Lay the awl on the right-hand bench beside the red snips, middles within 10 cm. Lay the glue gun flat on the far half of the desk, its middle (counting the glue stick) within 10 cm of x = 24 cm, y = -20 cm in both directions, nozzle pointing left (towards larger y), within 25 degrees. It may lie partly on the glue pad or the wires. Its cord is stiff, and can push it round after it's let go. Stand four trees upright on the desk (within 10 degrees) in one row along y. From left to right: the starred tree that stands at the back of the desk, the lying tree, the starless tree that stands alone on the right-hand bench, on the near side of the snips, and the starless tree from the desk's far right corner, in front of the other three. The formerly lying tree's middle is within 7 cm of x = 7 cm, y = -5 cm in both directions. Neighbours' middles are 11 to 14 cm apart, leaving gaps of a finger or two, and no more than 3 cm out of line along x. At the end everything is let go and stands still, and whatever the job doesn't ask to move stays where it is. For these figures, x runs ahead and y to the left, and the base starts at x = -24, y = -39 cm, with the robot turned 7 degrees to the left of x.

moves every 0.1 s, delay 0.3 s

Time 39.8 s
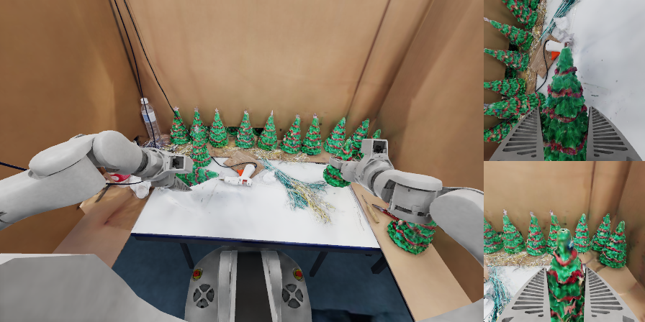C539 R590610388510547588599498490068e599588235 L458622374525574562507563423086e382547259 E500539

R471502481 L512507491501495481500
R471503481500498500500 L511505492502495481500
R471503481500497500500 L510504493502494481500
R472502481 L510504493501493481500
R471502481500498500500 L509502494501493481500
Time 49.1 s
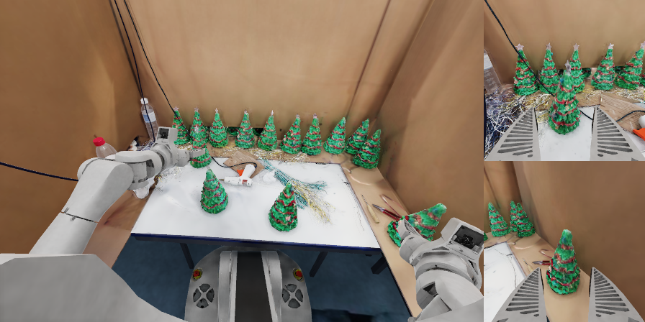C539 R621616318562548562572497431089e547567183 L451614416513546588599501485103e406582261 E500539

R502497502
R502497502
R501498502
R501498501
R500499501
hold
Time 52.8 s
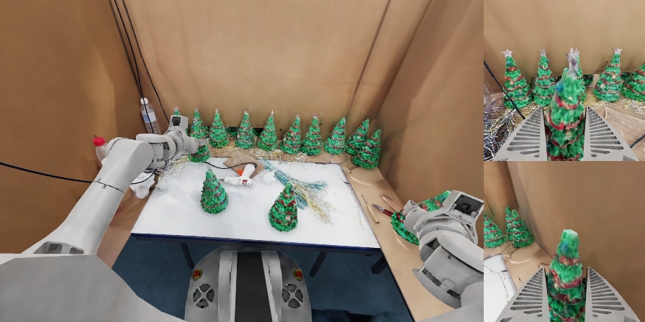C539 R632613334562548562571498430074e553585203 L456614432513547587599501485073e412580277 E500539

L500496501
L500496501
L499496501
L500496501
L500496501
L500496501
L500496501
R492499503500498500500 L500498500
R484498506500496500500 L500500500
R474499512501493500500
R470501516501491500500
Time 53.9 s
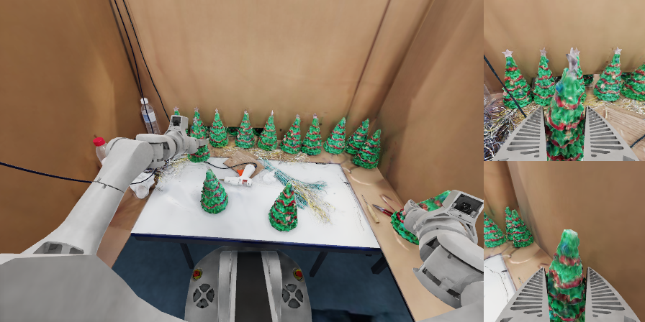C539 R632613334562548562572498430074e553585203 L456613432513547587599501485073e412580277 E500539

R469500519501490500500e505499497
R470500520501489500500e508500499
R469500520500488500500
R469499521500488500500
R467498521501487500500
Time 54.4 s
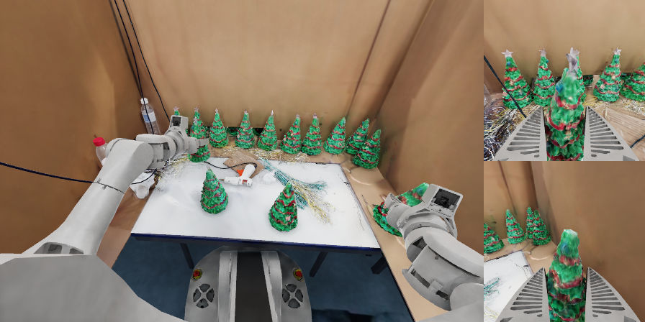C539 R619612342553547571580500440074e555585201 L456613432513547587599501485073e412580277 E500539

R465496522501487500500
R465496520501487500500
R465495520501487500500
R465494519501487500500
R464494518501488500500
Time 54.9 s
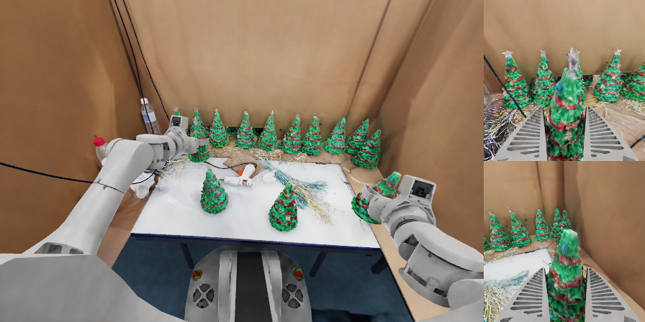C539 R603611353536546581591499459074e563586202 L456613432513547588599501485073e412580277 E500539

R464493517501488499500
R464492517501488499500e520505512
R464491516501489500500 L499500496
R464491515501490500500 L498499492
R463491515501490500500 L497496486
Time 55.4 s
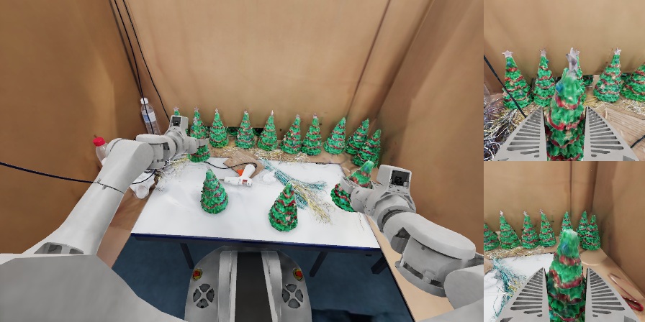C539 R588607362520544588598499478074e570588206 L456613432513547588599501485073e411581276 E500539

R463491514501490499500 L497497480499501500500
R463490513500491499500 L498497477
R463490513500492500500 L498497476
R464489513501493500500 L498498476500502499500
R465490512501493500500e505506522 L498498476
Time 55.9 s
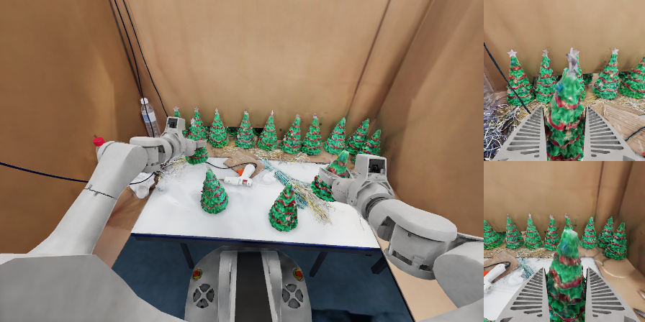C539 R573604368508543590600498492074e575591213 L454612426513547587599501485073e410581272 E500539

R465491510501494499500e504506522 L498498476
R465491510501494499500 L499498476
R465492509500495499500 L498500476499501500500
R465492509500496499500 L498501475499502500500
R463492508501496500500 L498501475
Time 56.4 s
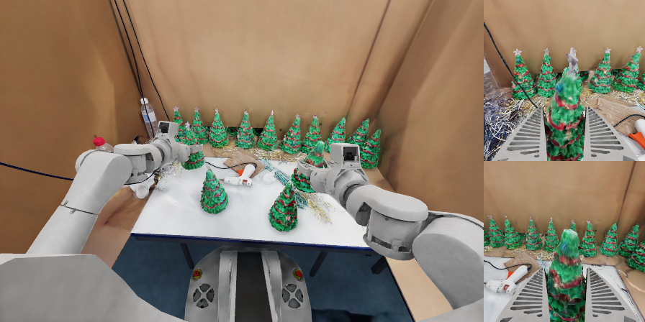C539 R555599373498542591600497504074e575594223 L453610416515546587599500483073e406582262 E500539

R465492507501497500500e493505522 L499502475
R467495505500498499500e490504521 L500502475500502500500
R463496504 L499503475
R463498502500498499500 L498503476
R466499500 L500503476500502499500
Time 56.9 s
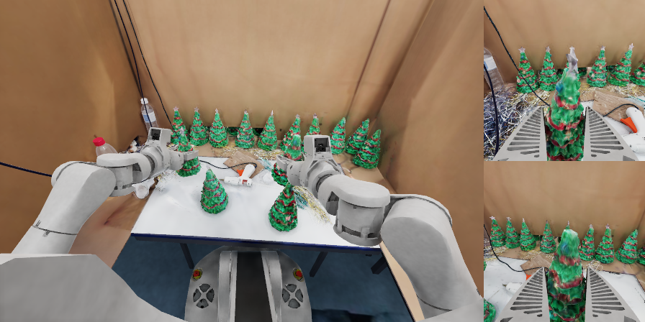C539 R538596377493542590599496510074e570597233 L450610405516547587598501482073e404582251 E500539

R468505495499500499500 L500503476
R468509491e477499493 L499504476
R473515486499499500500e487498483 L500505475
R476522481498497501500 L500505476499502500500e493489476
R482527478497495501500 L499505476e493488476
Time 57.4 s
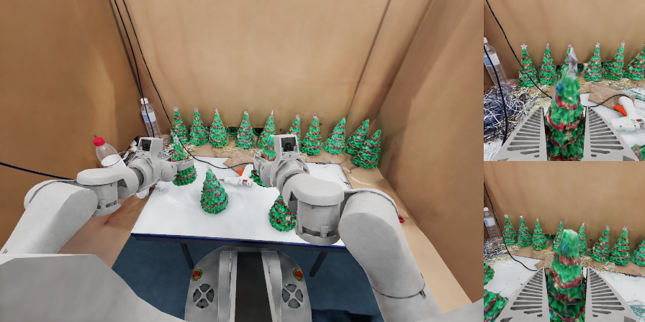C539 R519597375493543590599493511074e563598237 L448611392517546587598501480073e401579238 E500539

R486529477497493500500 L498505476
R486530477497491500500e525495477 L500509477500502499500
R485531477497489501500e529493479 L499511479
R487529484498490502500 L498515484
R491527491498492501500 L498516490
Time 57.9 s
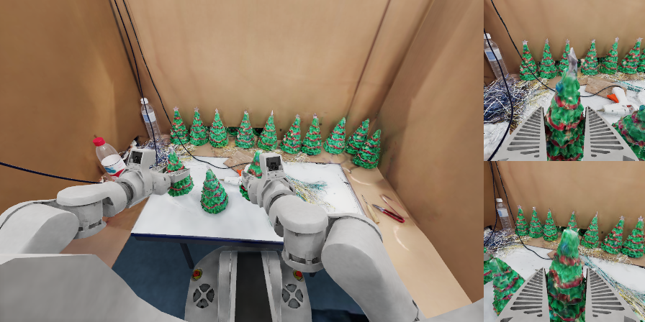C539 R511607367485546588598495520074e565597230 L447613382519546586598501478073e399576228 E500539

R491523494498493501500 L499515493
R495513497499497501500 L500508496
R498511498 L501507498
R498512498 L500507500
R497514498 L500508499
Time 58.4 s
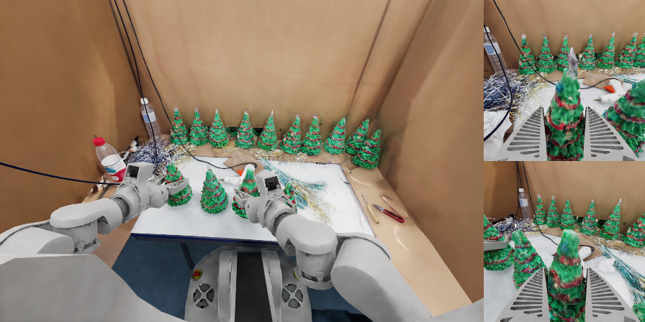C539 R505618362472548583594497534074e576595225 L446619377520546586597500477073e399573221 E500539

R497511498500499500500 L500506499
R497509498 L500505500
R497508498 L500504500
R497507498 L500504500
R497507497 L500503500
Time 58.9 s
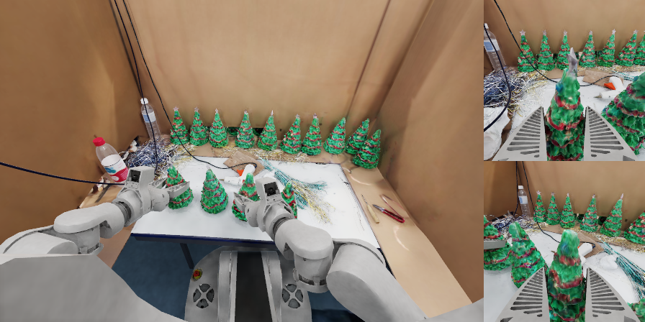C539 R505623362471548583594497534074e577594224 L446622376520546586597500477073e399573220 E500539

R497507497 L500504500
R497506497 L501503500
R498503498500499500522 L501501500500500500522
R498501498500499500522 L500499500500500500522
R498501498500499500515 L500499500500500500515
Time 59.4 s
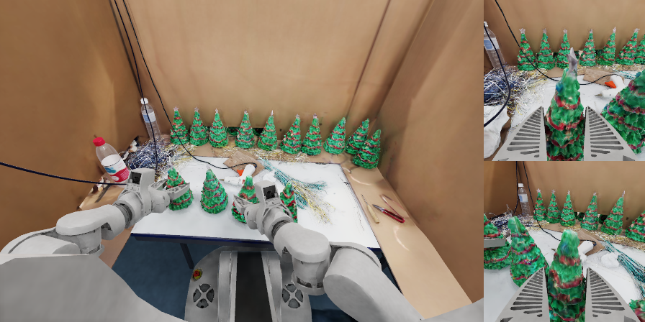C539 R504625362471548583594497534074e578594224 L446624376520546586597500477073e400574220 E500539

R498501498
R499501499
hold
hold
hold
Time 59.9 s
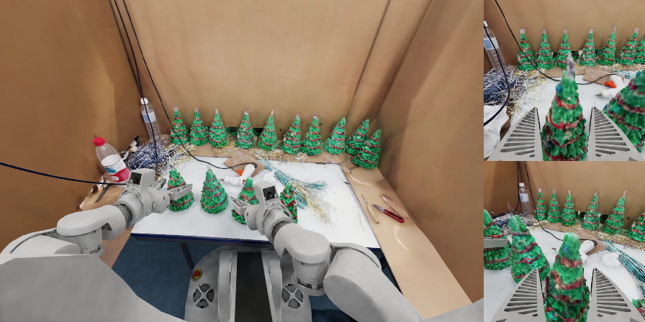C539 R504626362471548583594497535095e578594224 L446624376520546586597500477094e400574220 E500539

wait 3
R502489495 L499489495
R504478491 L498478491
R507467484 L498467484
R507461480 L497461480
R507459479 L498459478
R507460480 L499461478
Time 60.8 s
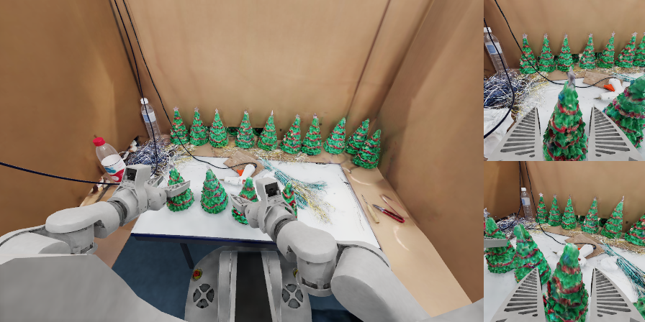C539 R505617359470547583594497535095e578594223 L444615374520546587597501477094e399571217 E500539

R505468483 L500470483
R504475487 L500477487
R503488493 L500489493
R501497497e500501504 L501497497
R500502499e503501504
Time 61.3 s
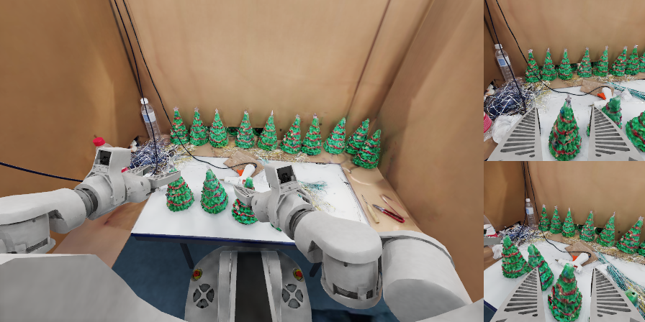C539 R508599351470547583594497535095e574594221 L443597365520546586597501477094e399567210 E500539

hold
hold
hold
hold
hold
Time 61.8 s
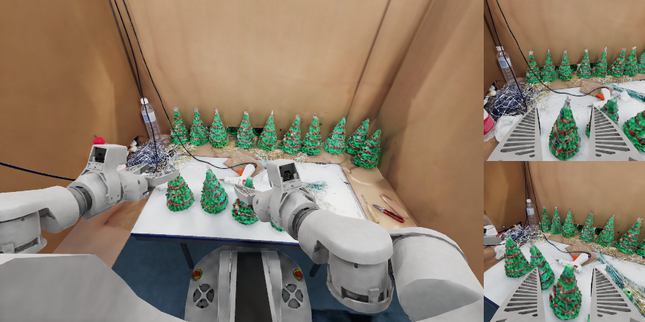C539 R508598350470548583594497535095e573594222 L443596364520546586597501477094e399567209 E500539

hold
hold
hold
hold
hold
hold
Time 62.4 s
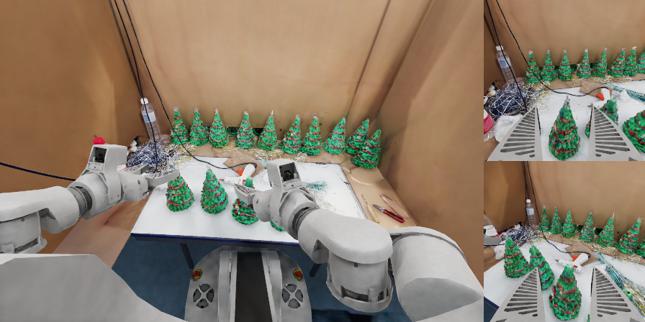C539 R508598350470548583594497535095e573594222 L443596364520546586597500477094e399567209 E500539

hold
hold
hold
hold
hold
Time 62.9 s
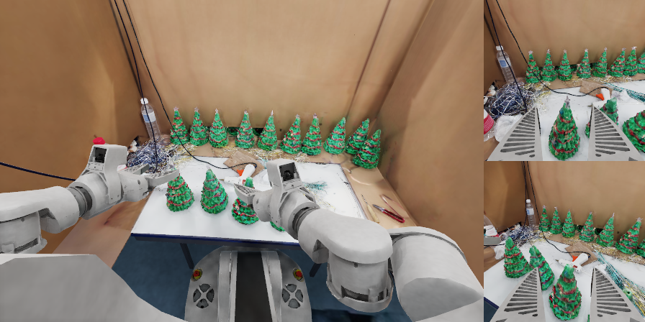C539 R508598350470548583594497535095e573594222 L443596364520546586597500477094e399567209 E500539

hold
hold
hold
hold
hold
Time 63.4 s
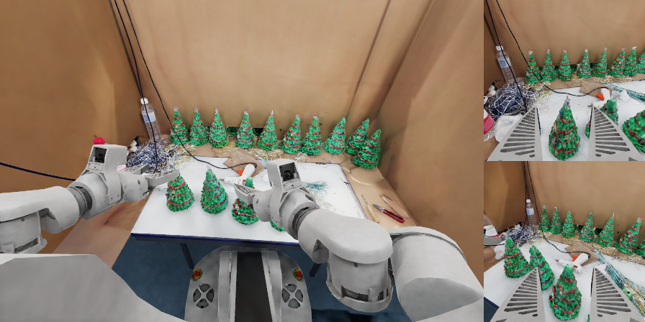C539 R508598350470548583594497535095e573594222 L443596364520546586597500477094e399567209 E500539

done
